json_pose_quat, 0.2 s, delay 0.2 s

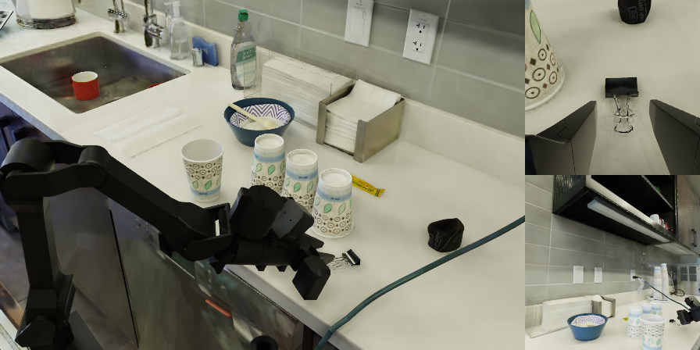R 423 -220 47, 88 -24 -42, -26 -96 0, 33. Camera -76 -648 659, 53 63 -57, 76 -64 0
{"arm": {"position": [0.423, -0.220, 0.047], "rotation": [0.072, 0.834, -0.112, 0.535], "gripper": 0.033}}

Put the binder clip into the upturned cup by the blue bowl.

{"arm": {"position": [0.443, -0.228, 0.024], "rotation": [0.069, 0.835, -0.108, 0.535], "gripper": 0.034}}
